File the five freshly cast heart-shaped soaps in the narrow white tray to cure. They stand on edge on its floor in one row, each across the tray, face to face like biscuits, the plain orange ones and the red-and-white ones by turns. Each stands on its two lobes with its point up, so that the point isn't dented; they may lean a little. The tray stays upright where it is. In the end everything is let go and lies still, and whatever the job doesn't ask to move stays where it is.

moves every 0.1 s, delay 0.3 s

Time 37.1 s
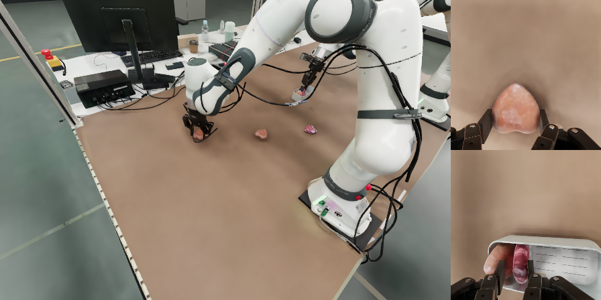C548 R629652513472593475570537561027e752537534 L482666415500600500594500466059e565524376

R492495492499500501518 L524484510503504497490
R491495492500500501509 L525488511503504497490
R494498495500500500506 L525492512503503497490
R496498496 L526492513503503497490
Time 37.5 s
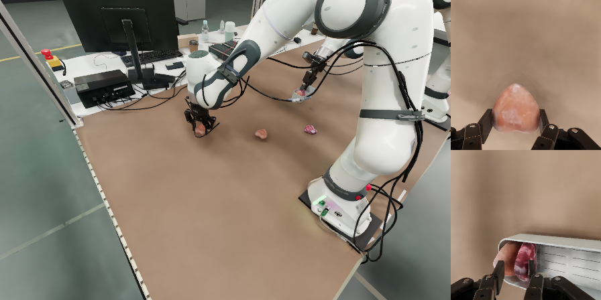C548 R627650511463587467565550557036e754538540 L486659418502600502593499463059e568520374

R498492498 L527492513503504497490
R498487498 L527492513503504497490
R499480498 L527493513503503497490
R501476499 L526493513503503497490
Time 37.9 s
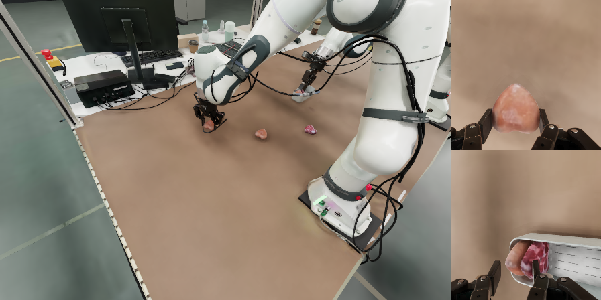C548 R625648508463586467565550557044e753538539 L496655423506600505591496458059e572516372

R501480498499500501500 L528493514503503497490
R500485497498500503500 L532493516503504497490
R500491496497500504500 L533494516504504497490
R498491494497501504500 L532494516504504497490
